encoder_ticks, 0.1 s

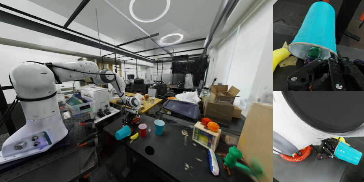R joints 19 79 -13 -67 3 90 -21, 442 36 51, -78 -31 -55, -44 89 11, 8. Camera 175 -564 559, 57 80 -21, 81 -58 -1
2267,2946,1903,1286,2077,3068,1804,8

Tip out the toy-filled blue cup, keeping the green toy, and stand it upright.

2275,2915,1902,1235,2075,3098,1804,0
